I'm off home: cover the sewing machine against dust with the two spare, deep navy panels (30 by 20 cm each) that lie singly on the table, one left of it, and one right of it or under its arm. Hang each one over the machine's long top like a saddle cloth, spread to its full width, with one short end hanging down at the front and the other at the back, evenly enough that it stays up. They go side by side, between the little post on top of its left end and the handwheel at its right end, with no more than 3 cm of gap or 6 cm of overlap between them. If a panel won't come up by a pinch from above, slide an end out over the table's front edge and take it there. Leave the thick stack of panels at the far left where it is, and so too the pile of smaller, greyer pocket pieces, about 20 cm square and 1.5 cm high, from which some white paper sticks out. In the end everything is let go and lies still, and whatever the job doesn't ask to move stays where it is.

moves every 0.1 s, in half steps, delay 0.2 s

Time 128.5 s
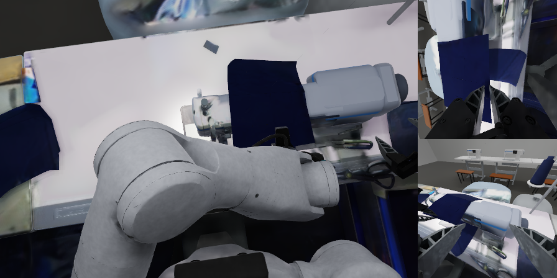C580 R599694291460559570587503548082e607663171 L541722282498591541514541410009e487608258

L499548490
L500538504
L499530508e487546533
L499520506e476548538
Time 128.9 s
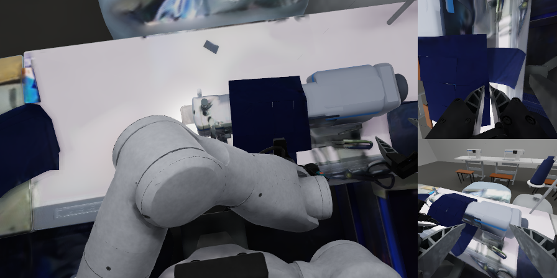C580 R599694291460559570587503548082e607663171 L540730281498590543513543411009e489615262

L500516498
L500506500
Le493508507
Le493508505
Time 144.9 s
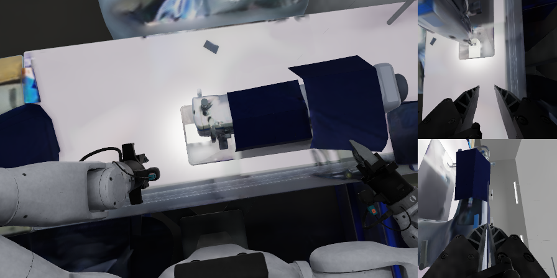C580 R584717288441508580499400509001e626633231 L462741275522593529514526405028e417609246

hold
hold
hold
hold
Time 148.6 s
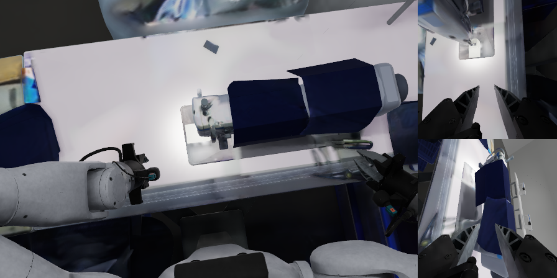C580 R583718281445557561492424564028e613606227 L462741275522593529514526405028e417609246

R379454546472496495500
R381470548472494495500
R383482549470494495500e472484543
R405504551478494496500e502514557
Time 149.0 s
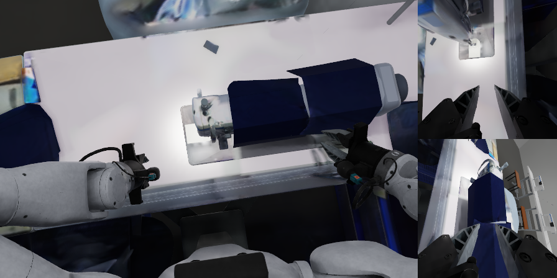C580 R560708292447570548491439579028e602594229 L462741275522593529514526405028e417609246

R420518554492494499500
R443532547494498501500
R456534536492498501500
R474526524494500501500
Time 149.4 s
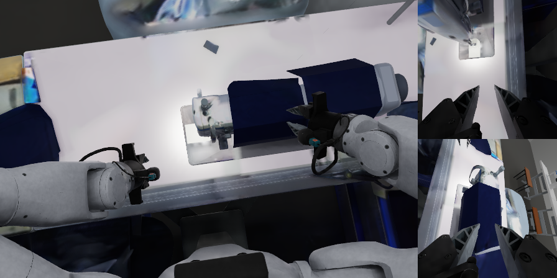C580 R544710303448575540488447584028e601596240 L462741275522593529514526405028e417609246

R483518512
R491510505
R496504502
hold
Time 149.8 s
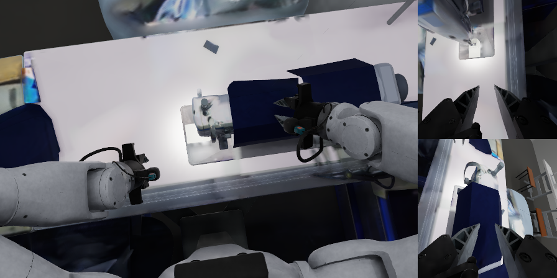C580 R540714306447576537488450585028e602600248 L462741275522593529514526405028e417609246

hold
R498504500498500500500
R498506500
R500508498
R498508498
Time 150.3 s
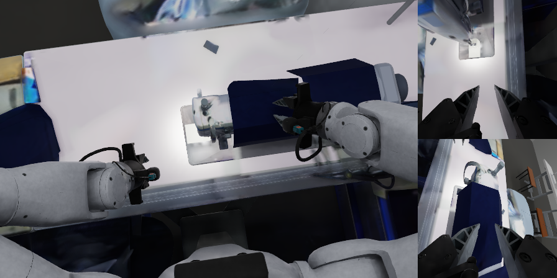C580 R540714306447577537488450586028e602600249 L462741275522593529514526405028e417609246

R498508498
R498506498
R498506500
R498508500
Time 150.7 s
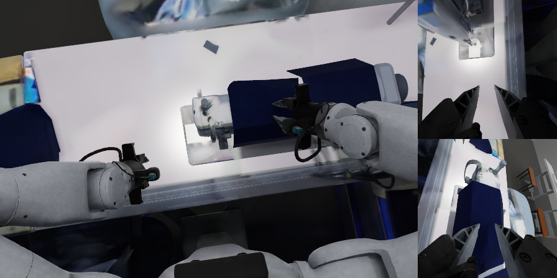C580 R540716306447577537488450586028e602601250 L462741275522593529514526405028e417609246

R500508500
R500506498
R498506500
R498508500
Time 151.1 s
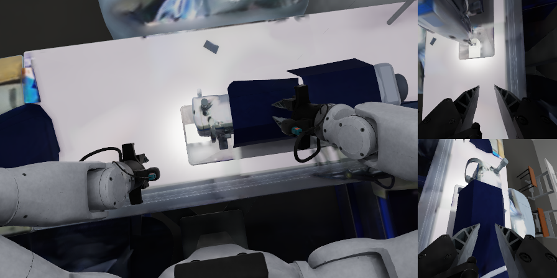C580 R540717306447577537488450586028e602602251 L462741275522593529514526405028e417609246

R500508500
R500508500
R500508498
R500508498
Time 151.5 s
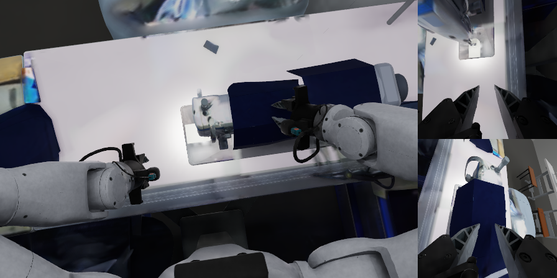C580 R540718306447576537488450586028e603603252 L462741275522593529514526405028e417609246

R500500500
R500500500500500500500
R500498500
hold
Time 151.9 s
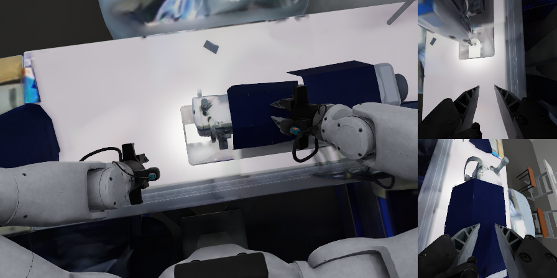C580 R539718306447576537488450586028e603603252 L462741275522593529514526405028e417609246

R499500510
R496502518
R496502520
R496504518
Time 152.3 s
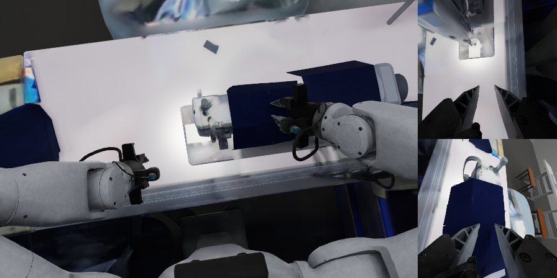C580 R539718308447576537488449585028e603604253 L462741275522593529514526405028e417609246

R496504518
R498504516
R501504512
R501504510
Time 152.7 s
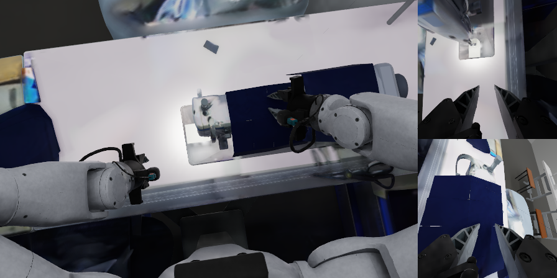C580 R538717312446575538488449585028e602605255 L462741275522593529514526405028e417609246

R501504510
R501502510
R499502508
R499504508
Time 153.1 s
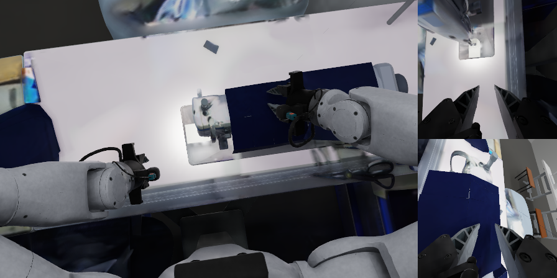C580 R538717315446576538488449585028e602605256 L462741275522593529514526405028e417609246

R499504508
R499504506
R498502504
R500504504
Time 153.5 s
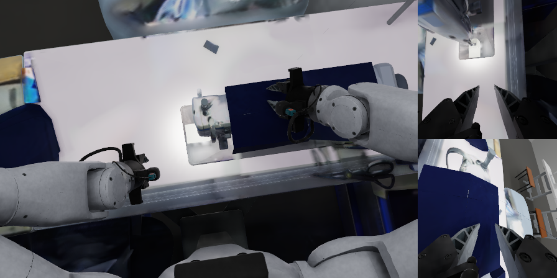C580 R537717316447576538488449585028e601606257 L462741275522593529514526405028e417609246

R500504504
R500504504
R500504504
R499504506
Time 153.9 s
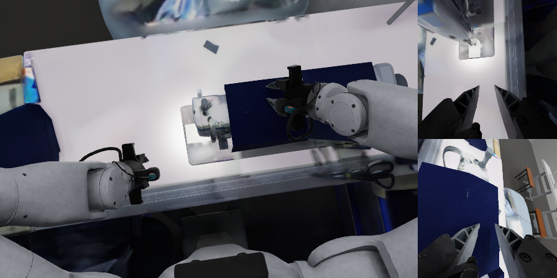C580 R537717318446576538488449585028e601606258 L462741275522593529514526405028e417609246

R499504506
R500504504
R500504504
hold
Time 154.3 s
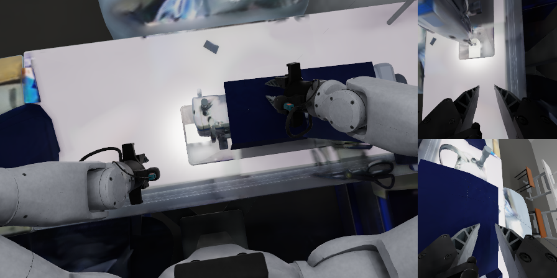C580 R536717319446576538488449585028e600606259 L462741275522593529514526405028e417609246

hold
hold
hold
hold
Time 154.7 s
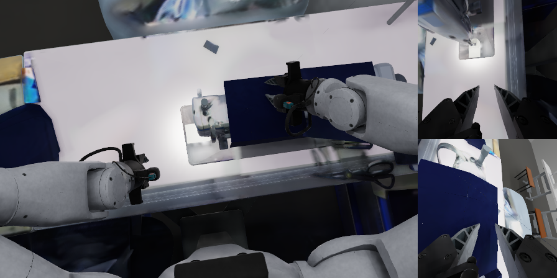C580 R536718320447576538488449585028e600606259 L462741275522593529514526405028e417609246

R500500500
hold
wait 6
R500492500
R500486498
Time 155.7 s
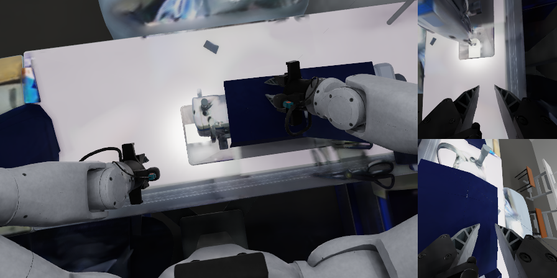C580 R536718320447576537488450585028e600606259 L462741275522593529514526405028e417609246

R500466500
R500452498
R509442491506500503500
R518442480510500503500
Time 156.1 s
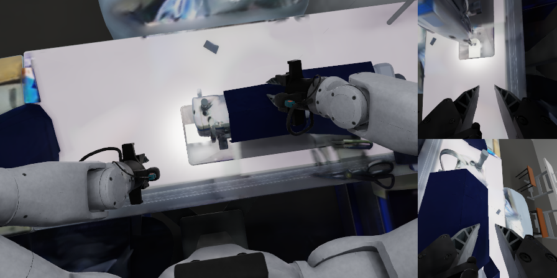C580 R537713319447577536488451586028e601603254 L462741275522593529514526405028e417609246

R547458450518500504500
R574472427526500505500
R581480418525502507500
R580480420527502507500
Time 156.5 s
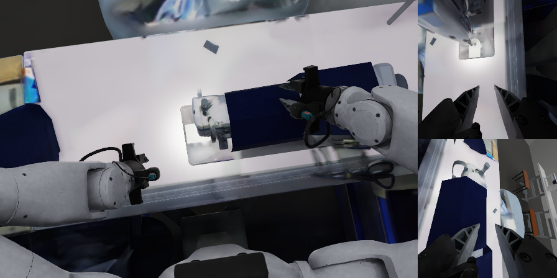C580 R547706309446572544487441580028e603598239 L462741275522593529514526405028e417609246

R584484420528504505500e500488400
R587486418526504505500e500496403
R584484422523504506500
R586486426523506506500
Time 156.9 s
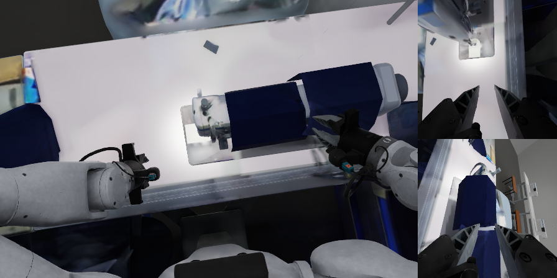C580 R564703291443560556488426566028e605596220 L462741275522593529514526405028e417609246

R576490439522506504500
R563492450518504504500
R541494470512502503500
R526496482508504501500e503512468
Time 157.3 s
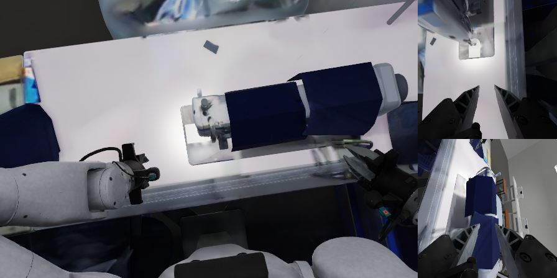C580 R578701277442549565491417555028e605597207 L462741275522593529514526405028e417609246

R509496493e502508478
R502494500
R500496502
hold
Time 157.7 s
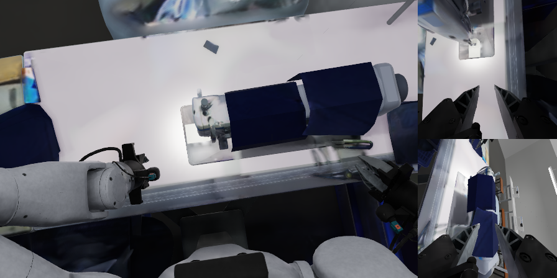C580 R582701275443547568492415552028e606599203 L462741275522593529514526405028e417609246

hold
hold
hold
hold
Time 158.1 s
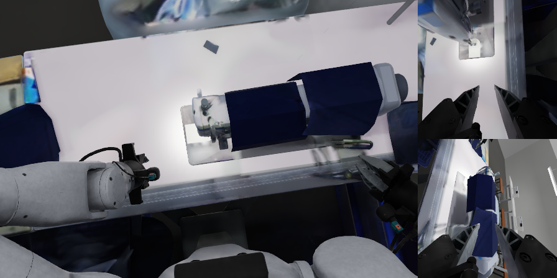C580 R582701275443547568492415552028e606599203 L462741275522593529514526405028e417609246

hold
hold
hold
hold
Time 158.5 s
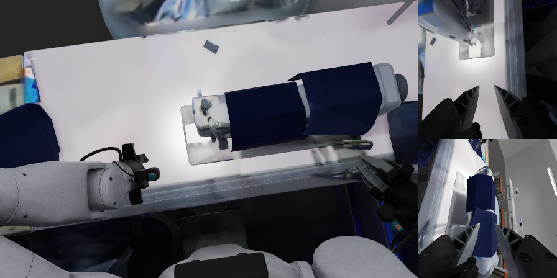C580 R582701275443546568492415552028e606599203 L462741275522593529514526405028e417609246

hold
hold
hold
hold
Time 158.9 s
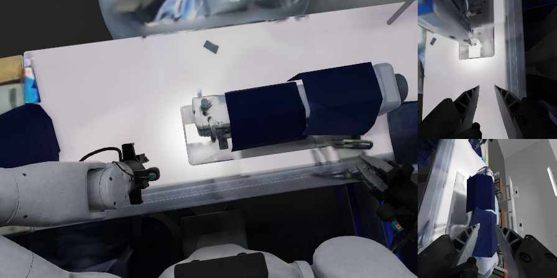C580 R582701275443546568492415552028e606599203 L462741275522593529514526405028e417609246

done
